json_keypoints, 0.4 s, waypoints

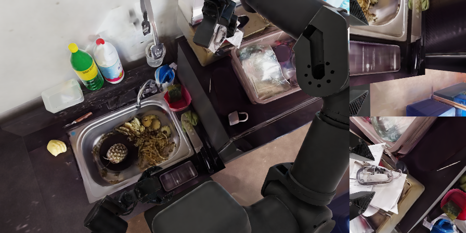R 549 -374 451, 10 -29 -95, 80 59 -10, 54. L 204 8 92, 0 -71 -71, -100 1 0, 102. Camera 158 2 1134, 26 -13 -96, -45 -89 0
{"right": {"points": [537.1, -339.2, 564.9, 519.9, -395.9, 454.3, 578.7, -352.3, 447.2]}, "left": {"points": [203.9, 93.0, 176.6, 142.5, 8.3, 91.9, 264.8, 7.5, 92.2]}}

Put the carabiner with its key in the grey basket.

{"right": {"points": [538.7, -345.1, 540.6, 519.9, -401.8, 430.1, 579.8, -358.3, 422.6]}, "left": {"points": [204.0, 92.8, 176.7, 142.2, 8.1, 91.9, 265.2, 7.4, 92.2]}}
